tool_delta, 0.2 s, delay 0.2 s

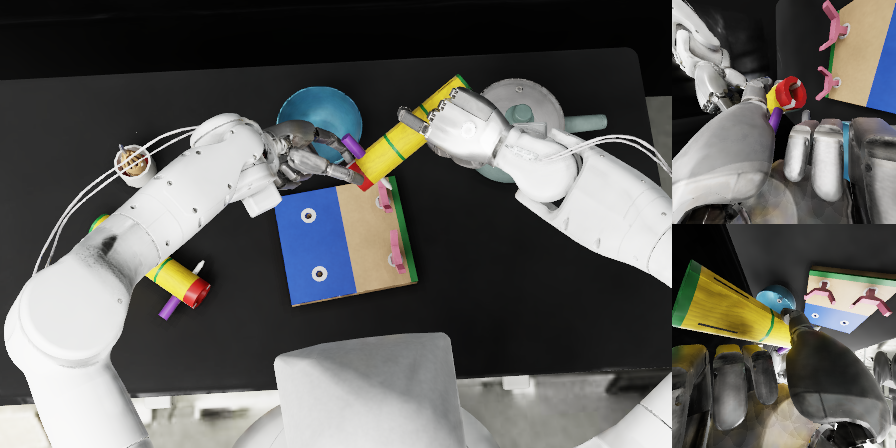R 130 1068 448, -30 80 51, 62 57 -53, 45, tips -59 -64 200, -56 -121 200, -30 -76 98, -10 -80 92, 9 -86 81. L 16 1103 382, 80 47 -37, -15 75 64, 69, tips -54 57 197, -54 138 197, -25 80 96, -5 82 91, 13 87 82. Camera 1283, 0 96 26, 100 0 0

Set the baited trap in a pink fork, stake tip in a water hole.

R500500500500500500492t500500500i500500500 L500500507500499501503t500500500i500499500m500500500
